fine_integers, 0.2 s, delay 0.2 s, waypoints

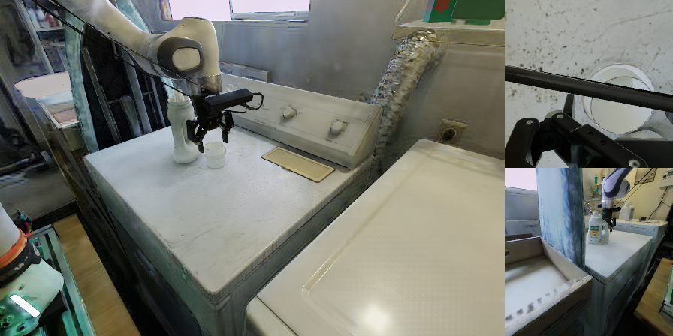R 537 18 57, -3 -3 -100, -100 -2 3, 88. Camera 160 -595 424, 55 64 -53, 74 -67 -5
53732,1790,5736,22115,-21753,46,8780

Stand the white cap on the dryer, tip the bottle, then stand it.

53732,1790,7736,22133,-21745,56,8780
